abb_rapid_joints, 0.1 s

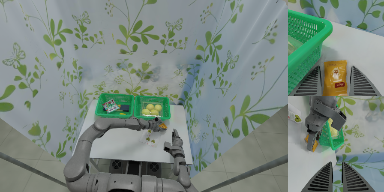R joints -148 -53 17 -159 -38 -47 10, 440 -305 194, 93 -2 -37, 36 -18 91, 25. L joints 6 8 115 -72 -93 14 7, 581 -242 17, 37 -62 -69, -86 -51 0, 79. Camera -103 -61 1245, 65 1 -76, 6 -100 3
T_ROB_R: MoveAbsJ [-148.5,-53.3,16.9,-159.2,-37.7,-47.5,9.6], vmax, fine, tool0;
T_ROB_R: g_MoveTo 24.7;
T_ROB_L: MoveAbsJ [5.7,7.9,115.3,-72.0,-92.6,14.4,7.5], vmax, fine, tool0;
T_ROB_L: g_MoveTo 79.0;

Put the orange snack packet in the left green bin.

T_ROB_R: g_MoveTo 26.3;
T_ROB_L: MoveAbsJ [5.5,8.1,115.3,-72.1,-92.6,14.4,7.4], vmax, fine, tool0;
T_ROB_L: g_MoveTo 65.3;
